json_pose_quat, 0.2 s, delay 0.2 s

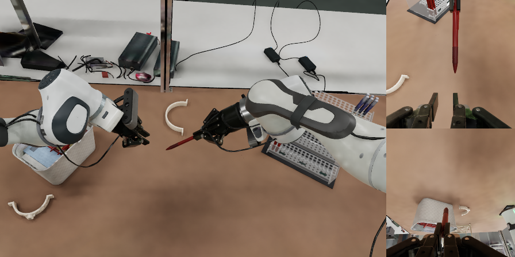R 502 -107 319, -3 73 -68, -100 -1 3, 8. L 513 61 280, 3 -60 -80, -100 -4 -2, 25. Camera -10 -6 1097, 57 -9 -82, -3 -100 9
{"right": {"position": [0.502, -0.107, 0.319], "rotation": [0.270, -0.647, 0.651, 0.292], "gripper": 0.008}, "left": {"position": [0.513, 0.061, 0.280], "rotation": [0.216, 0.680, -0.660, 0.235], "gripper": 0.025}}

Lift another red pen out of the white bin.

{"right": {"position": [0.515, -0.167, 0.326], "rotation": [0.212, -0.631, 0.704, 0.249], "gripper": 0.000}, "left": {"position": [0.520, 0.093, 0.281], "rotation": [0.202, 0.662, -0.687, 0.220]}}
